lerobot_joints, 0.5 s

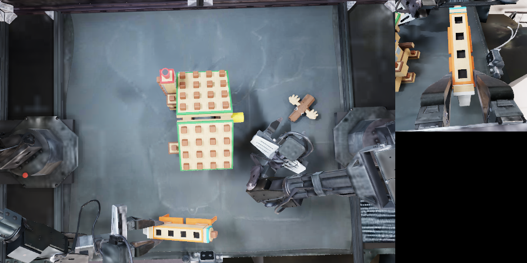R joints 17 26 27 -33 97 159, 47 -240 59, 74 -55 -40, 59 81 -2, 64. L joints -52 -4 48 94 44 -128, -202 120 143, -1 -90 -45, -100 0 2, 31. Camera -8 15 856, 7 1 -100, -3 -100 -1
{"right_j1.pos": 16.8, "right_j2.pos": 25.6, "right_j3.pos": 27.4, "right_j4.pos": -32.5, "right_j5.pos": 96.5, "right_j6.pos": 158.9, "right_grip.pos": 98, "left_j1.pos": -51.9, "left_j2.pos": -4.3, "left_j3.pos": 48.0, "left_j4.pos": 94.3, "left_j5.pos": 44.3, "left_j6.pos": -127.5, "left_grip.pos": 48}

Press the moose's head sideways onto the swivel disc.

{"right_j1.pos": 13.9, "right_j2.pos": 32.3, "right_j3.pos": 24.7, "right_j4.pos": -31.1, "right_j5.pos": 95.1, "right_j6.pos": 163.6, "right_grip.pos": 99, "left_j1.pos": -51.9, "left_j2.pos": -4.3, "left_j3.pos": 48.0, "left_j4.pos": 94.3, "left_j5.pos": 44.3, "left_j6.pos": -127.5, "left_grip.pos": 0}
